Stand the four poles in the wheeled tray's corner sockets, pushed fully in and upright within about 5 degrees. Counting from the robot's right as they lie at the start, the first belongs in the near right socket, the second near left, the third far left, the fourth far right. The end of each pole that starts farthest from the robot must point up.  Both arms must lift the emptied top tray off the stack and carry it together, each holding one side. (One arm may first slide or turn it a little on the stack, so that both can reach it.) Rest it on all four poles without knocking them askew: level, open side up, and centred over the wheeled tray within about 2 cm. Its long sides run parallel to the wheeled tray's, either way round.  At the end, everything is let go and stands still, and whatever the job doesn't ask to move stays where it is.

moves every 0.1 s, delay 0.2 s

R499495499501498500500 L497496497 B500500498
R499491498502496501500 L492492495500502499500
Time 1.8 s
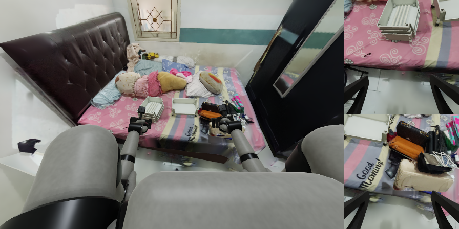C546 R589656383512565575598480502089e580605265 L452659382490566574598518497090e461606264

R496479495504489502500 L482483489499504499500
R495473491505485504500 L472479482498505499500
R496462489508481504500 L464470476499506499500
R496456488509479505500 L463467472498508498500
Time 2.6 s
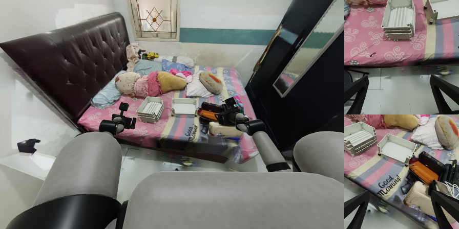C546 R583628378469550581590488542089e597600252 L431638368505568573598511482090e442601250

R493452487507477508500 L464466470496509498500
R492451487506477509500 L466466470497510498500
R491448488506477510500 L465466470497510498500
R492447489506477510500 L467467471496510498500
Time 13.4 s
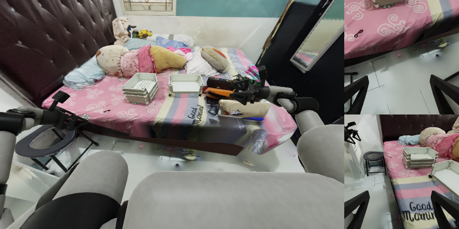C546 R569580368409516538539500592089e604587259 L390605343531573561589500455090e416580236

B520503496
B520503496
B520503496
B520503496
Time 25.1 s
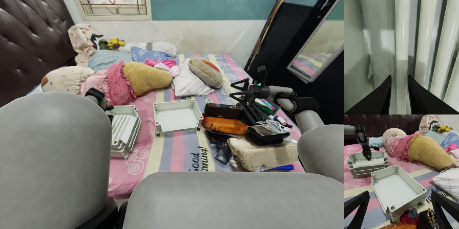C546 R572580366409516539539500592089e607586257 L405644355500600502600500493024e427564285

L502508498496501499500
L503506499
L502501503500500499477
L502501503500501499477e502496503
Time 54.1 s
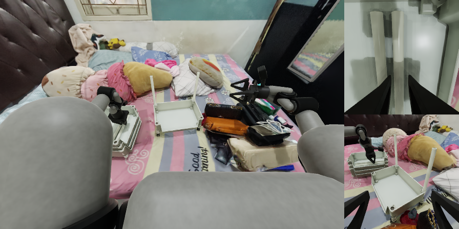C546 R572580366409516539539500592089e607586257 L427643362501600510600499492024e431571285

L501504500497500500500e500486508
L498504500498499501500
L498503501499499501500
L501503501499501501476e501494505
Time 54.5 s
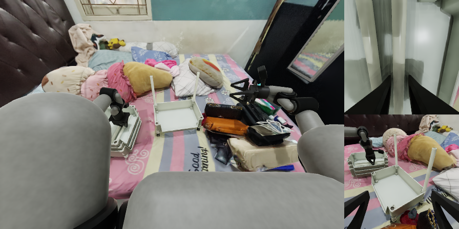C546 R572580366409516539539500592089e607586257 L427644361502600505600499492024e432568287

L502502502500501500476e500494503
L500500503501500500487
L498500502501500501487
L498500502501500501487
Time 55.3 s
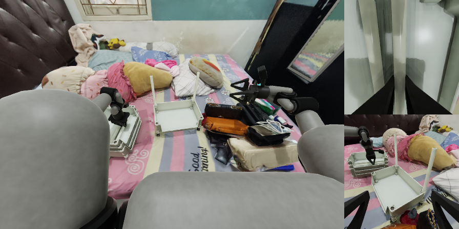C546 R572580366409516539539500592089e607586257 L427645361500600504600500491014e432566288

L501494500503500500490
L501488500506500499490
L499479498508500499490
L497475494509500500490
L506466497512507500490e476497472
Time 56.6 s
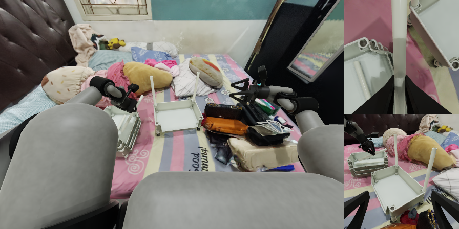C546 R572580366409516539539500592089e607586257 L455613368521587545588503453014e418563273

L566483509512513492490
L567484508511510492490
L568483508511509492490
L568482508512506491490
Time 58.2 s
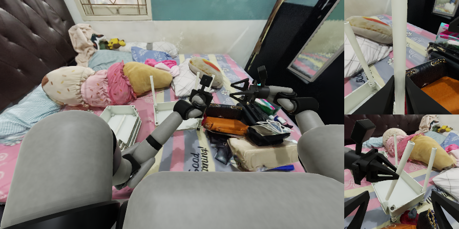C546 R572580366409516539539500592089e607586257 L551591375554520582583502444014e467599278

L506513498
L500508501
L499502502
Le504503497
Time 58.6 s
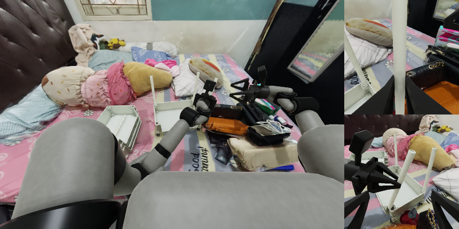C546 R572580366409516539539500592089e607586257 L553596374554520582584501445014e472602274

Le505503497
hold
hold
hold
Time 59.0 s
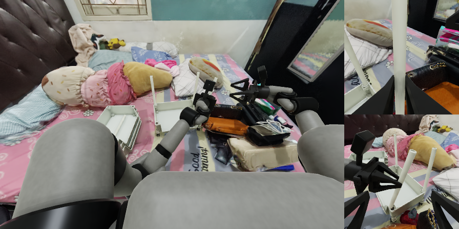C546 R572580366409516539539500592089e607586257 L553595375554520582584501445014e473602274

L500505501500500501490
L499512502499500502490
L499513502
L499512501e513508489
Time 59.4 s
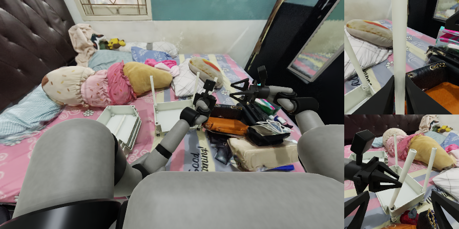C546 R572580366409516539539500592089e607586257 L553596375554520582583502445014e474603273

L500507501e516509487
L501506499
L502505500
L502504503
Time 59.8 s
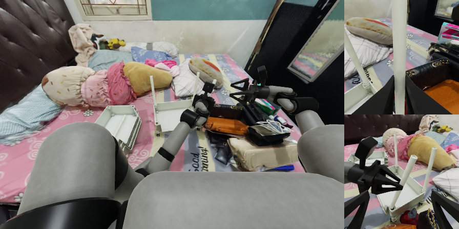C546 R572580366409516539539500592089e607586257 L553599376554520582583502445014e477604271

L503504504e512503497
L503505505e514503496
L503505504
L503507504
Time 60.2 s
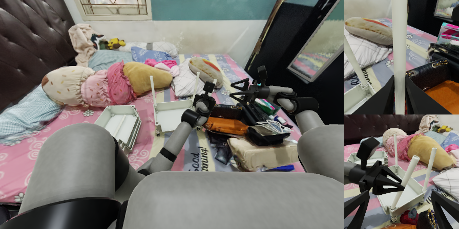C546 R572580366409516539539500592089e607586257 L554598377554520582583502445014e479605270

L500506500502500499490
L498504496504500498490
L494504491507500495490e499510479
L491504487510500494490e497511474
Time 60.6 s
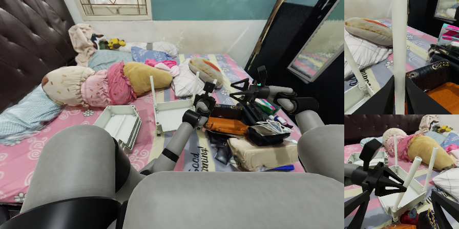C546 R572580366409516539539500592089e607586257 L554599377554516583584502445014e480606267

L489505485510500493490
L490507485510500493490
L494505490506500496490
L495507491504501497490
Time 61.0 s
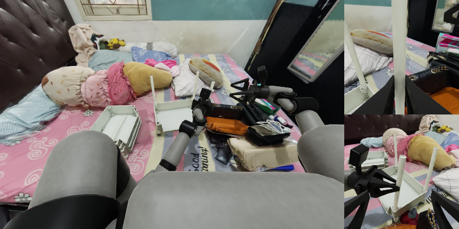C546 R572580366409516539539500592089e607586257 L550599373554499584584501446014e479609260

L495507491505501497490
L494508491505500497490
L498513494
L499513498
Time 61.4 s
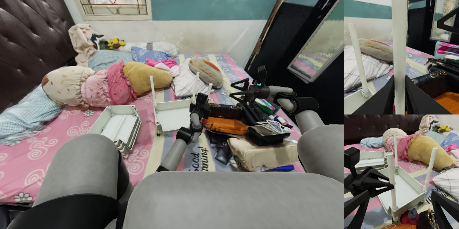C546 R572580366409516539539500592089e607586257 L548600370554490583584500446014e477610256

L500511499
L500510499
L501510498
L500509499
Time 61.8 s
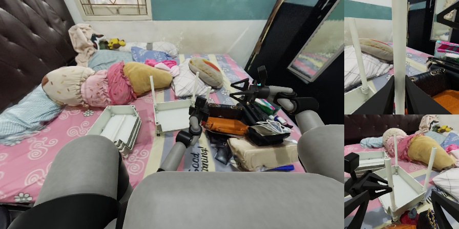C546 R572580366409516539539500592089e607586257 L548602369554490584584500446014e477610255

L500506499
L500504499
L501503499
L501503499
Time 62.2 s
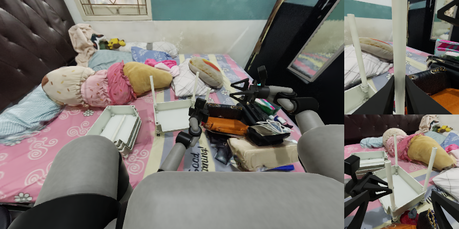C546 R572580366409516539539500592089e607586257 L548604369554490584584500446014e477610255

L501503499
L501503499
L501503499
L501503499
L501503499
L500503500
L500503500
L500503500e504501497
L500502500e504501497
L499503500
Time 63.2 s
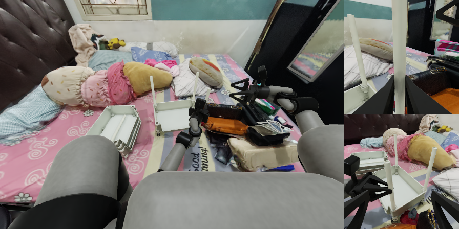C546 R572580366409516539539500592089e607586257 L548604369554489583584501445014e477610255

L499502500
hold
L499502500500500500517
L499502500500500500517
L499502500500500500515
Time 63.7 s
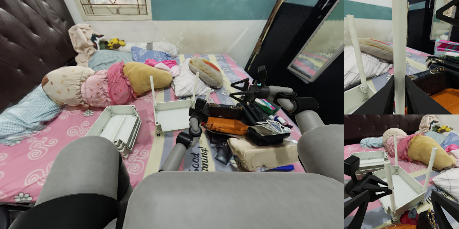C546 R572580366409516539539500592089e607586257 L548604369554489583584501445015e478610254

L500498501
L501496501
L501496501
L500498500
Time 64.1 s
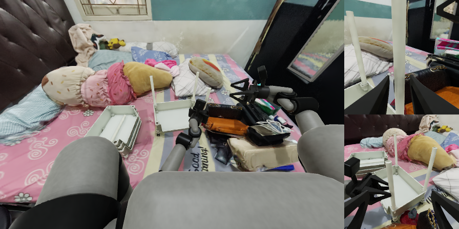C546 R572580366409516539539500592089e607586257 L548605369554490583584501445030e477611253

L497497495
L494495490
L485494480499499500500
L478497473497497501500
L461505481493491504500
L446514493489486506500
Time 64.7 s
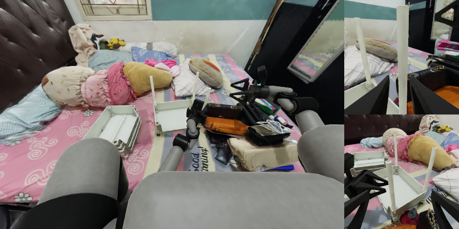C546 R572580366409516539539500592089e607586257 L542602363553491584585502447030e474611248

L436516501487483507495
L437514502486484506495e500502482
L438513503485486505500e505502486
L437513504485487504500
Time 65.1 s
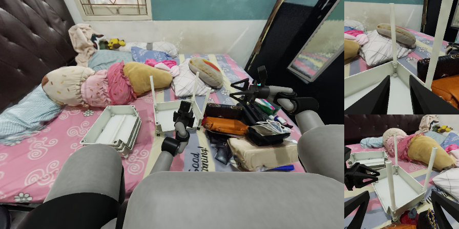C546 R572580366409516539539500592089e607586257 L518608363534511593594502465024e469612240

L439510504486488503500
L440509504486489502500
L440508504485491501500
L440507504485492501500
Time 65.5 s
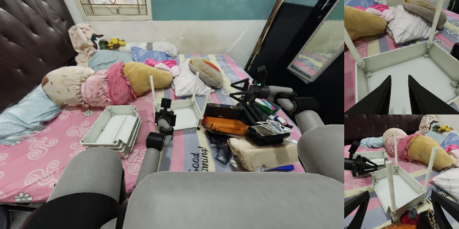C546 R572580366409516539539500592089e607586257 L492614364515534593598503483024e469612239

L440502506487493501500
L442503505486494500500
L441504505486495500500
L441505505485496500500
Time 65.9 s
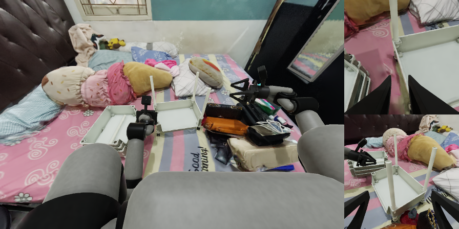C546 R572580366409516539539500592089e607586257 L463618366504556583600501494024e464611248

L440508504484498500500
L440506504485499500500
L443505503486500501500
L447505502487501501500e452471518
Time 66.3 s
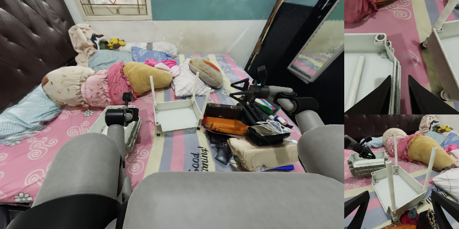C546 R572580366409516539539500592089e607586257 L441622367502571570600500497024e454606257

L458506501489502501500e459473512
L463506500491501502500
L479506500494501500500
L488506500497501500500
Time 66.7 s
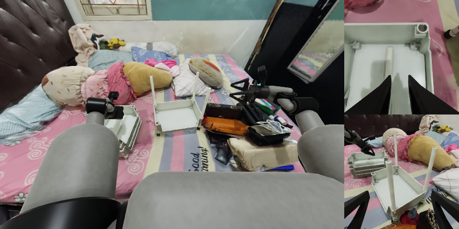C546 R572580366409516539539500592089e607586257 L422625367502582557600500496024e439597263

L496503501
L499502501
L502500501
L502500501
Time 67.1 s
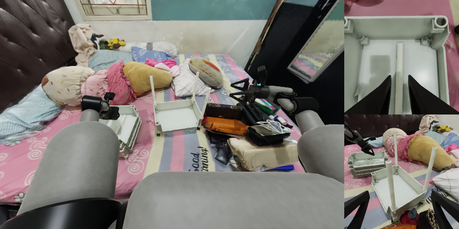C546 R572580366409516539539500592089e607586257 L420626367502583555600500496024e436594264

L502500502
L501500501
L501500501
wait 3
L500513496493502500500
L500526492486503501500
L497528487483501501500
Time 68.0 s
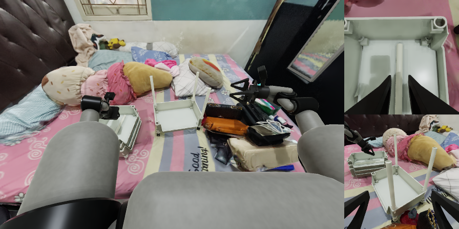C546 R572580366409516539539500592089e607586257 L421628367504585553600500493024e435593265

L494522487483500502500
L494511493489500502500
L494508493491499502500
L494510490489499502500
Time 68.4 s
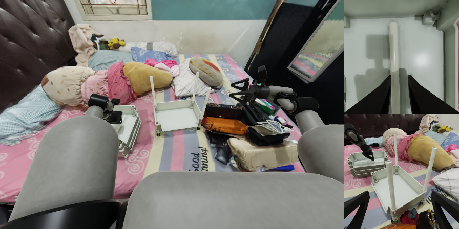C546 R572580366409516539539500592089e607586257 L422638363505594534599498490024e432587270

L497511490490499501500
L496508493493499501500
L494506495494499502500e496490507
L497507494494499501500
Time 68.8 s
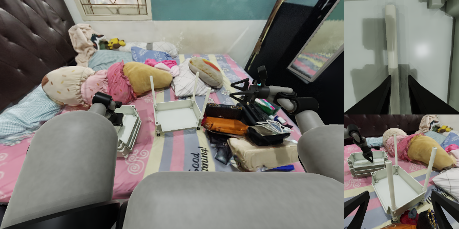C546 R572580366409516539539500592089e607586257 L421641360504597523600499491024e431583274

L496506494496499501500
L497507494496499501500
L497508493495499501500
L497505495496499501500
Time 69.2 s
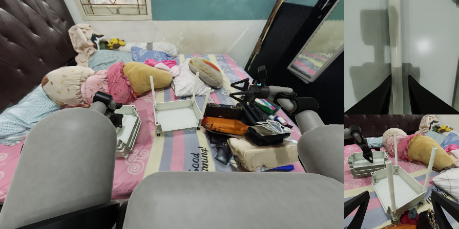C546 R572580366409516539539500592089e607586257 L420644358502599517600499491024e430581276

L498502497498499501476
L499502497499499500476
L499502498499499500487e498497501
L499501498499499501487e498497501
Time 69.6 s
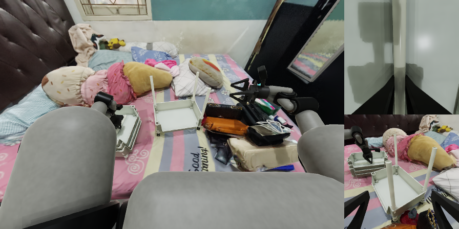C546 R572580366409516539539500592089e607586257 L420645358502599515600499491014e430580277

L497502497499499501487
L497501499
hold
hold
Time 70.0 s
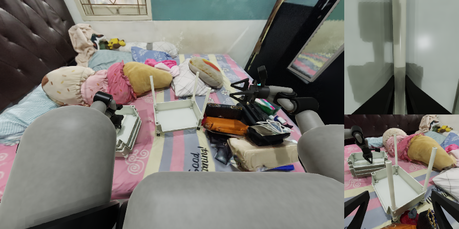C546 R572580366409516539539500592089e607586257 L420645358502599514600499491014e430579277

hold
L498501499
L499501499
hold
hold
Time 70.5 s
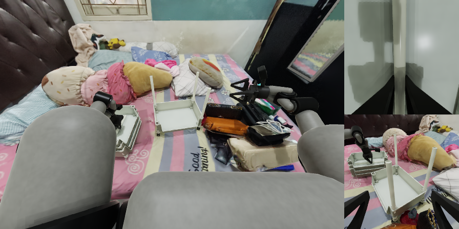C546 R572580366409516539539500592089e607586257 L420645358501599514600500492014e429579277

hold
L500495500502500500490
L500490500505500500490
L499479499510500500490
L501474498513501499490
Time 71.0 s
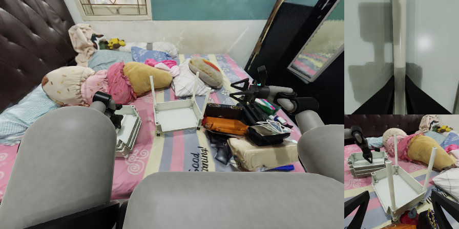C546 R572580366409516539539500592089e607586257 L420642358502598518600500492014e429581274

L503472500516501497490
L506471503518501495490
L513469511522502494490
L521468518524503494490e509519478
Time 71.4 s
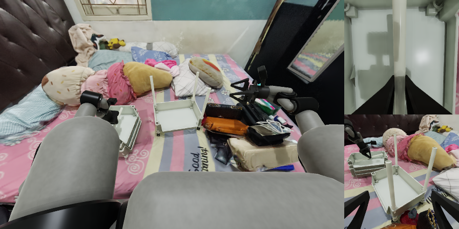C546 R572580366409516539539500592089e607586257 L419627360505590543600499492014e428587264

L530471522525503493490e515521483
L529471524525501494490
L535472522525501493490
L540473520525500492490
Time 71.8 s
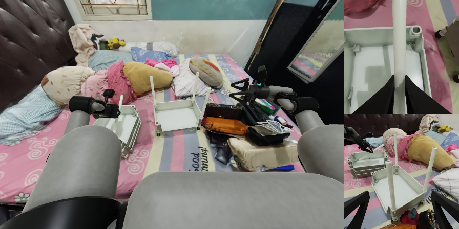C546 R572580366409516539539500592089e607586257 L430615369514569571599493487014e435596257

L543474514525499492490
L546476509525498491490
L551479500524498490490
L549481494523496490490
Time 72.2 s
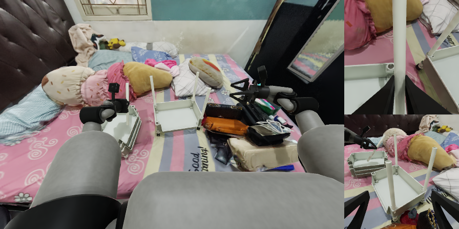C546 R572580366409516539539500592089e607586257 L445604375520542589598487484014e446604251

L548482485522495490490
L545485479521494489490e530511462
L536491476517494491490e521505464
L530496476513495493490
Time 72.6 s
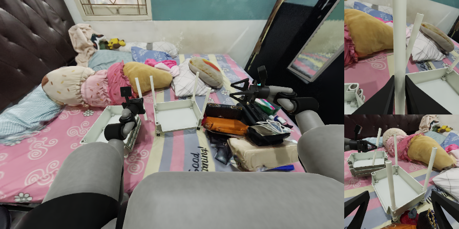C546 R572580366409516539539500592089e607586257 L465597370517508598596477485014e460611240

L517502482509496496490
L510507488505498497490
L501510495
L502510499
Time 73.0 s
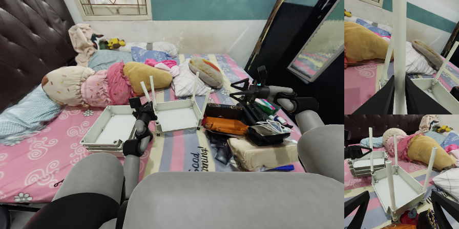C546 R572580366409516539539500592089e607586257 L473598363512495599595472487014e466612230

L500504500
hold
L502499500
L502498500
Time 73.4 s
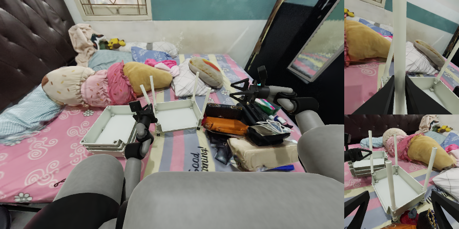C546 R572580366409516539539500592089e607586257 L473600363512495599595472487014e467612229

L502499500
hold
hold
hold
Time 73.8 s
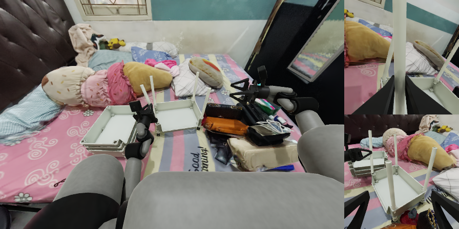C546 R572580366409516539539500592089e607586257 L474600363512494599595472487014e467612229

hold
L500502499
L500504498
L500506498
L500508499
L500506500
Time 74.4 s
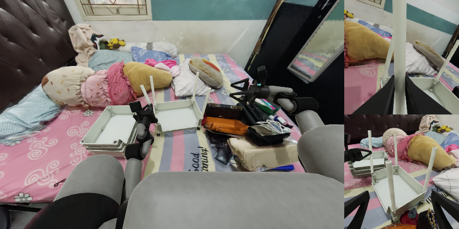C546 R572580366409516539539500592089e607586257 L474601362512494599595472487014e467612228

L500505500
L499504501e492500502
L497504502e491500503
L496505503
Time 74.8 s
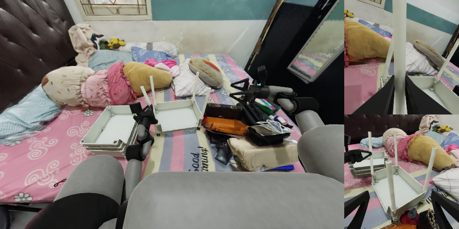C546 R572580366409516539539500592089e607586257 L474601362512493599595473486014e467612228

L494506504
L493507504
L493508503
L498506500501499502490
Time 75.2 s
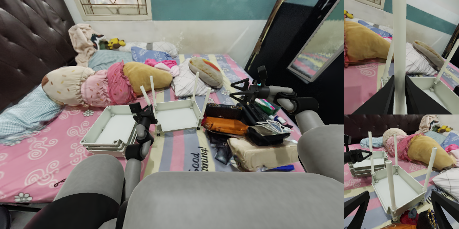C546 R572580366409516539539500592089e607586257 L472602363512493599595473486014e465611229

L501504498503499504490
L507503495505500508490e491498497
L511503493506501510490e489498495
L512505492506500511490
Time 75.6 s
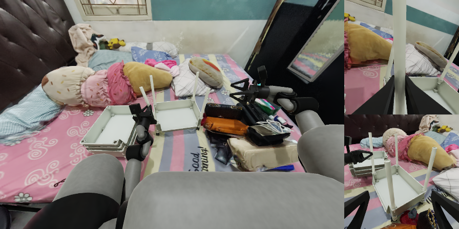C546 R572580366409516539539500592089e607586257 L473602363512489599597478486014e465611229

L511505491506499511490
L510506491505499510490
L508506493504500508490
L505507495503500505490
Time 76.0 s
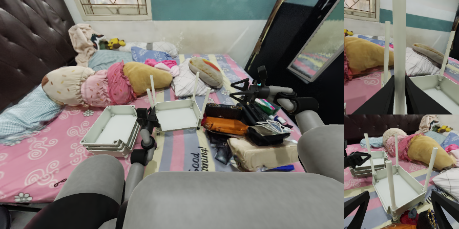C546 R572580366409516539539500592089e607586257 L478603360515481597599495484014e463611227

L502508497
L500509498
L499509498
L499509498
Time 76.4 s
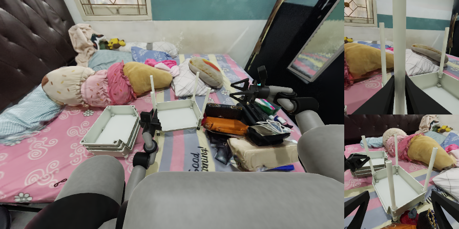C546 R572580366409516539539500592089e607586257 L480605358516479596599499484014e462610226

L499509499
L499506499
L499504500
L499505500
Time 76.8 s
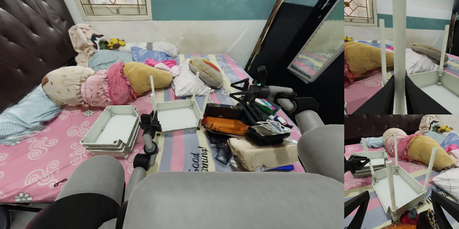C546 R572580366409516539539500592089e607586257 L480607358516478596599499484014e462610226

L499504500
L499504500
L499505500
L499504500
L499504500
L499503500
L499503500
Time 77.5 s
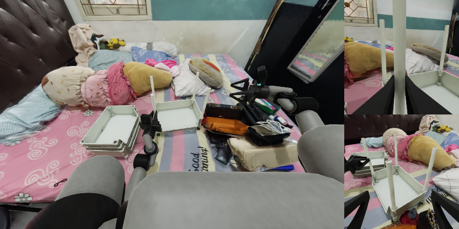C546 R572580366409516539539500592089e607586257 L480607358516478596599499484014e462610226

L499503500
L499503500
L499503500
L500503500499499500517
L500503500499499500517
L500503500499500501515
L501494500
L501493501
L501494500
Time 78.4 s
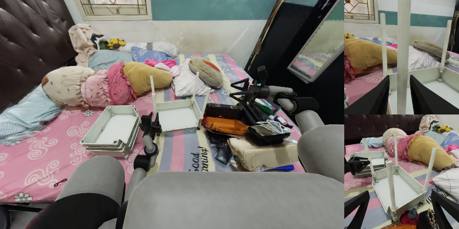C546 R572580366409516539539500592089e607586257 L479610357515481597599499485029e463610226

L500496500
L499496493
L499496486
L496495476
